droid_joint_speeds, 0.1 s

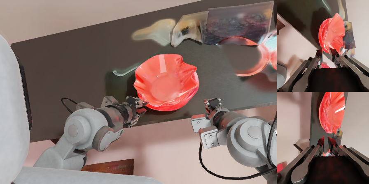R joints -68 36 9 128 -45 -18 -41, 453 -151 121, 73 31 -60, 56 23 80, 17. L joints 56 -70 6 -129 -95 -17 -79, 435 38 127, 64 -23 -73, 64 -36 68, 21. Camera -6 -190 844, 55 29 -79, 16 -96 -24

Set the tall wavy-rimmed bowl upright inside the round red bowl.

[0.00, 0.00, 0.00, 0.00, 0.00, 0.00, 0.00, 0.83, -0.06, -0.04, 0.04, -0.12, 0.08, -0.03, -0.21, 0.79]
